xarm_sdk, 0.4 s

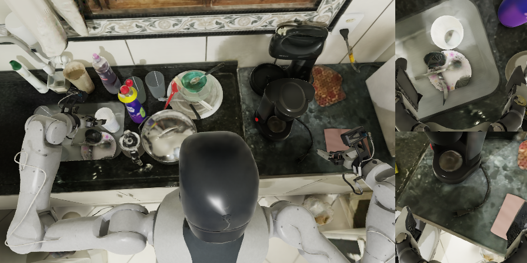R 255 -448 254, 76 32 -56, 38 -92 -1, 121. L 439 457 159, 53 -19 -82, -34 -94 0, 114. Camera 1 28 1105, 35 -1 -94, -4 -100 -1
right.set_servo_cartesian([254.6, -448.5, 254.2, -179.0, -56.0, 21.7])
right.set_gripper_position(850)
left.set_servo_cartesian([438.6, 457.0, 158.9, -179.9, -34.4, -19.9])
left.set_gripper_position(805)

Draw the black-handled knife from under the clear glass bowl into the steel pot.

left.set_servo_cartesian([414.4, 448.7, 205.7, -179.8, -35.0, -20.1])
left.set_gripper_position(806)
